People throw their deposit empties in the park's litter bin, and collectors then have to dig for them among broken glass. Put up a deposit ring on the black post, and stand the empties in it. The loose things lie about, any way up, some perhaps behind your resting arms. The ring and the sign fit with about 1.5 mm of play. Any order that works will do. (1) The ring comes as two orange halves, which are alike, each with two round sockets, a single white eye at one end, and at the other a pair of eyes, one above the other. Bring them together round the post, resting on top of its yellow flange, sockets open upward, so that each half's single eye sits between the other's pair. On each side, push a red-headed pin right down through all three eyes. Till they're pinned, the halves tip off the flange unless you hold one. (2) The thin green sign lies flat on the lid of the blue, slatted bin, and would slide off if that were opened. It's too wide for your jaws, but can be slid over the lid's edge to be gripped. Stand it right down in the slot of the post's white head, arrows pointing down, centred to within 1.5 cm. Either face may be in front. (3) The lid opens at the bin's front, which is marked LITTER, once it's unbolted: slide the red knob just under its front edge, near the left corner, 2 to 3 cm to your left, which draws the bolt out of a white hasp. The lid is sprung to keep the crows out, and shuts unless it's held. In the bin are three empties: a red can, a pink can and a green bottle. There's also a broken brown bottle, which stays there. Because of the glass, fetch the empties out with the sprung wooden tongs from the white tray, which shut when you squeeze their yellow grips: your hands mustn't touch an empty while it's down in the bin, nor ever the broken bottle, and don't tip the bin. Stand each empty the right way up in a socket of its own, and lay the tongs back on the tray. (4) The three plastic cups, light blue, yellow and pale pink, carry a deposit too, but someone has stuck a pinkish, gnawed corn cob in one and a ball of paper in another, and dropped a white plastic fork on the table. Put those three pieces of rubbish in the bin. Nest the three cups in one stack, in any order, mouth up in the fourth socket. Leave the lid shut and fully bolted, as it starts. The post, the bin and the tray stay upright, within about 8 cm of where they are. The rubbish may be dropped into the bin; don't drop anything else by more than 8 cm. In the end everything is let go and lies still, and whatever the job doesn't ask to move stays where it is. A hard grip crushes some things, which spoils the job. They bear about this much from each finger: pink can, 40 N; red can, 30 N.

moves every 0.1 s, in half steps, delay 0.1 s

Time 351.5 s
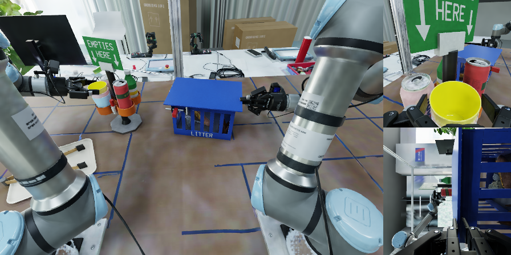C543 R547620412400500510500600500013 L404610425587528540543497410084

L429430467499498506500
L411412459494500515500
L397400451491500525500
L393396449487500532500
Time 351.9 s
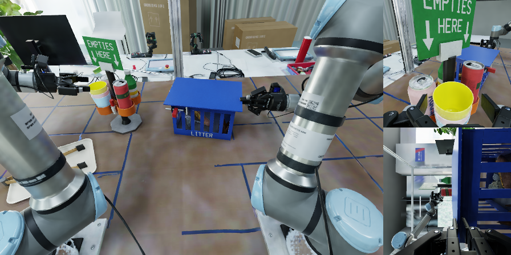C543 R547620412400500510500600500013 L397603422586531540543497410084

L392394447485500535500
L405408454485500531500
L418420459487498527500
L443444471491498520500
